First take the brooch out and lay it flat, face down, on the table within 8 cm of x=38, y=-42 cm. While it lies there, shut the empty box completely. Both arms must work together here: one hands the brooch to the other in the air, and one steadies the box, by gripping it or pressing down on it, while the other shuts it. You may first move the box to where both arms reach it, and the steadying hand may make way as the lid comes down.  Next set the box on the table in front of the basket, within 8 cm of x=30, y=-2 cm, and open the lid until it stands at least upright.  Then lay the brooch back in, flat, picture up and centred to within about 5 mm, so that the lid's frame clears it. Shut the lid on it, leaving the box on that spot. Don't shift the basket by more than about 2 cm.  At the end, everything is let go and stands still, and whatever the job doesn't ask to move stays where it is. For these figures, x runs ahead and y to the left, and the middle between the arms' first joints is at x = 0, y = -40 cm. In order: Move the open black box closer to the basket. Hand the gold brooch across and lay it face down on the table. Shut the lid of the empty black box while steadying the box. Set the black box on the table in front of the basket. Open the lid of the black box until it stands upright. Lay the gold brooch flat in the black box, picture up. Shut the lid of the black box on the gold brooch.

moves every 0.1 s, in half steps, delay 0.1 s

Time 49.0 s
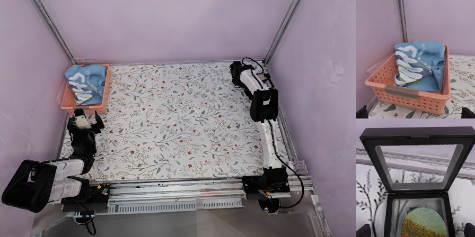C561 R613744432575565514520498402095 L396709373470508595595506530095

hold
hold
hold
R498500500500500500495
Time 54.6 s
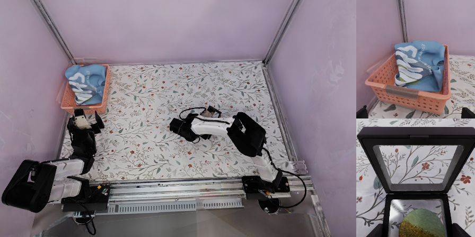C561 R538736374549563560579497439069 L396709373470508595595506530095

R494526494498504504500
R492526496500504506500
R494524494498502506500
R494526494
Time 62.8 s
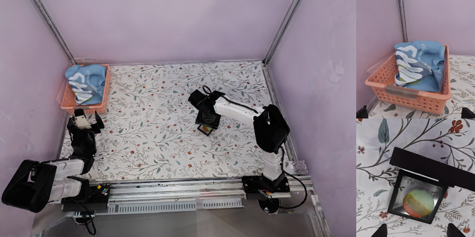C561 R536735372507599515594499467061 L396709373470508595595506530095

R506538502
R506530500
R504524500
R506524496
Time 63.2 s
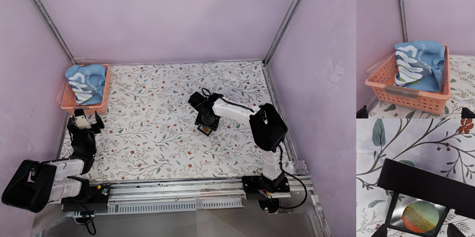C561 R536739373506599516594499467061 L396709373470508595595506530095

R508526494
R508526494
R508524494
R508524494
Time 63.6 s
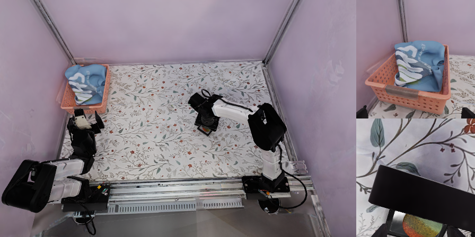C561 R536742373506599516594500467061 L396709373470508595595506530095

R510520493
R510516493
R508512492
R508510492
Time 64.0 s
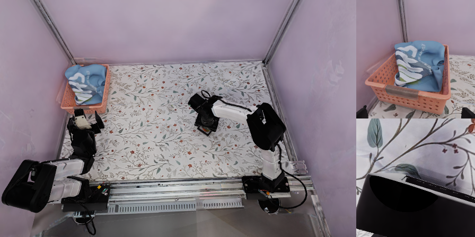C561 R536743373506599516594500467061 L396709373470508595595506530095

R509510490
R511510491
R508508492
R506506494
R504504494
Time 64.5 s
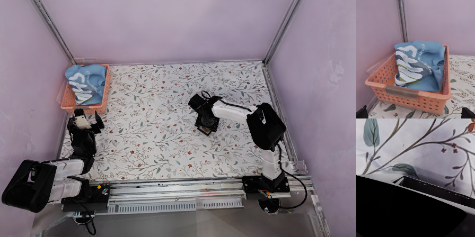C561 R537744373506599516595499467061 L396709373470508595595506530095

R504504494
R504504494498502500495
R504504494498502500495
R504504494498502500492
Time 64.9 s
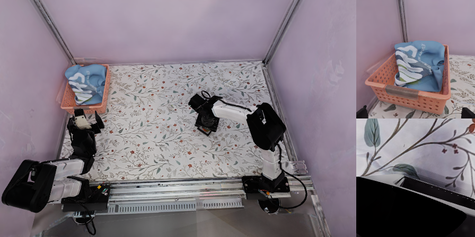C561 R537744373506599516595499468058 L396709373470508595595506530095

R506504494498502498492
R504504492498502498492
R506504492496502498492
R506504492496502498492
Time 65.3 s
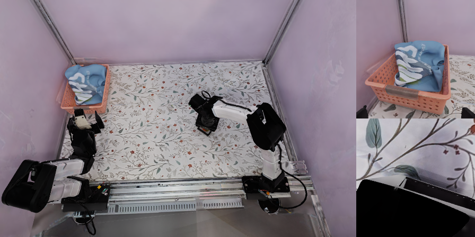C561 R537744373506599516595500467048 L396709373470508595595506530095

R504502492496500498492
R504502492496500498492
R504502492496500498492
R504504492496500498495
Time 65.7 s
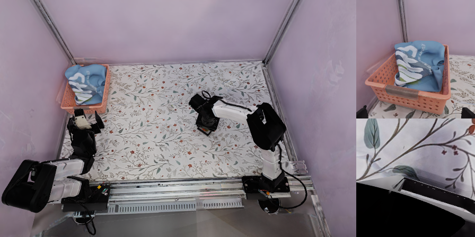C561 R537744373506599516595500467042 L396709373470508595595506530095

R504504492496500498495
R507474486498500498506 L520494499502510500500
R511444481 L540488500502522500500
R513432477 L546484500504526500500
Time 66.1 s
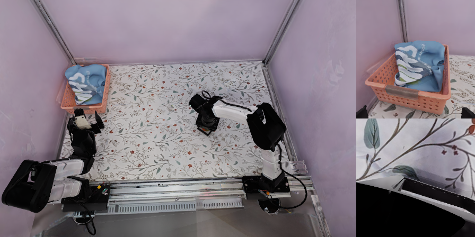C561 R537744373506599515595499467042 L396709373470508595595506529095

R505404478508500498500 L562484501504534500495
R491380489522500501500 L572490502502540502495
R484390501524500505500 L564498501498534504494
R472390507527498513500 L568494502500538504494
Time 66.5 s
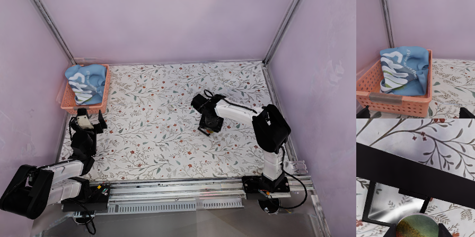C561 R541737368512599512594493468042 L403705374483505599599503516090

R470396508529498520500 L576490502502542504495
R459410516528494534500 L588486503504548506494
R447420519526490545500 L596480503506552506500
R437436521523486555500 L598476503508554504494
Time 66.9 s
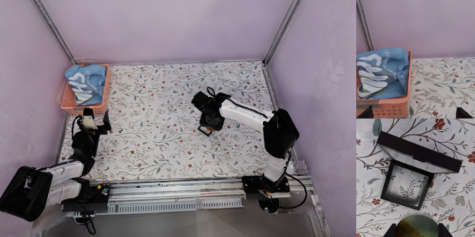C561 R539727367505598519595501470042 L412705374501505600600503499083

R429448524519484559500 L598472505510554505500
R422450530521482565500 L600464507512554503494
R418442536522480567500 L604454507516554501500
R414436536524478569500 L604450505518554499500
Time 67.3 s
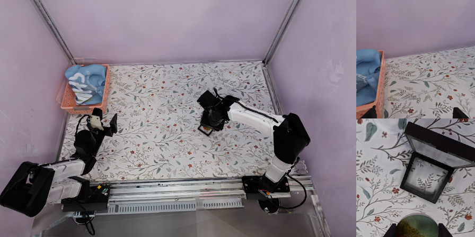C561 R535726366485597521594521474042 L424707374524507597597504476077

R408428537526478571500 L602450503520554499500
R408424537526476573500 L600452501520554499500
R408422537526476573500 L600452499520556499500
R410414535526476573500 L602452497522556499500
